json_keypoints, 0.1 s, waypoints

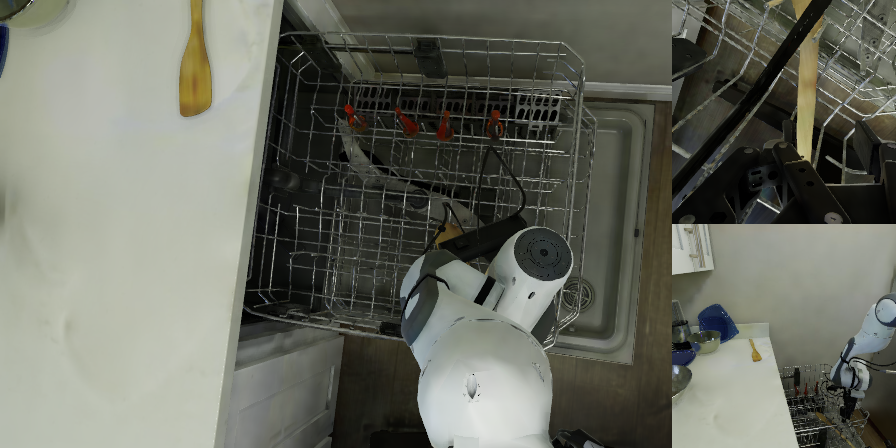R 415 19 -275, -22 19 -96, 39 -88 -26, 47. Camera 455 0 856, 8 25 -96, 3 -97 -25
{"arm": {"points": [441.9, -3.8, -160.5, 401.7, 48.2, -266.4, 428.1, -11.2, -284.1]}}

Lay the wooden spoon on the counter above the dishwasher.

{"arm": {"points": [440.2, -3.5, -161.1, 399.5, 48.8, -266.7, 426.4, -10.6, -284.8]}}
